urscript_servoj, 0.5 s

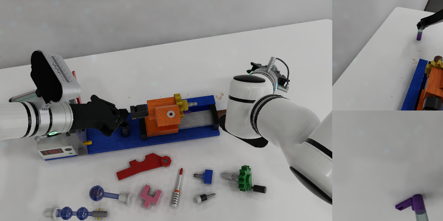R joints 87 126 -77 21 142 -35 110, 536 -252 66, 55 -45 -70, 64 77 1, 21. L joints -43 -97 -70 -36 73 -57 86, 459 91 105, 26 -71 -66, -92 -39 6, 0. Camera 110 55 785, 45 -7 -89, -15 -99 0
servoj([1.5145, 2.1906, -1.3437, 0.3724, 2.4725, -0.6133, 1.9128]) # right
rq_move(169) # right
servoj([-0.7523, -1.6954, -1.2154, -0.6352, 1.2683, -0.9927, 1.5017]) # left
rq_move(255) # left

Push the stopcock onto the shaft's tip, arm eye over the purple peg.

servoj([1.5234, 2.1837, -1.3334, 0.3925, 2.4569, -0.6014, 1.9150]) # right
rq_move(255) # right
